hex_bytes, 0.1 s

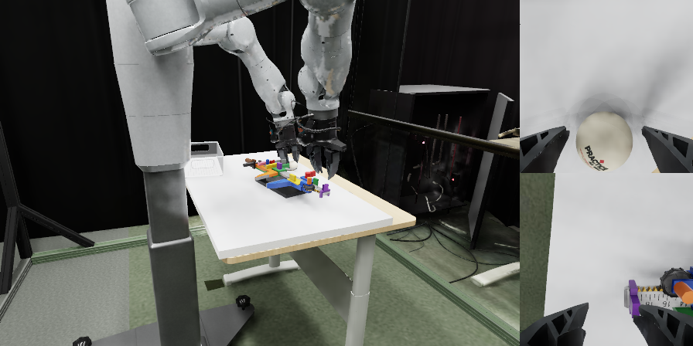R 181 290 874, 9 99 7, -53 -1 85, 39. L 133 401 1290, 20 97 -16, 63 0 78, 56. Camera 422, 0 32 95, 100 0 0

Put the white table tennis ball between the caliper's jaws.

8008008008008008007DD8008008008008008005CC
